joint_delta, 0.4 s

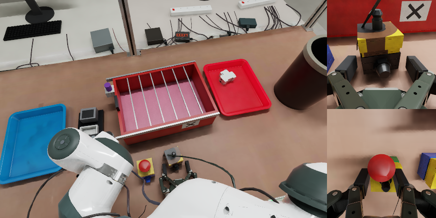R joints -90 -58 143 -69 34 116 52, 301 174 79, 2 1 -100, 0 -100 -1, 44. L joints -89 54 5 -99 88 112 -153, 291 -87 17, 96 -9 -26, -9 -100 0, 83. Camera 143 -7 790, 47 -10 -88, -22 -98 -1

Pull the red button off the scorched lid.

R500520492515492455508460
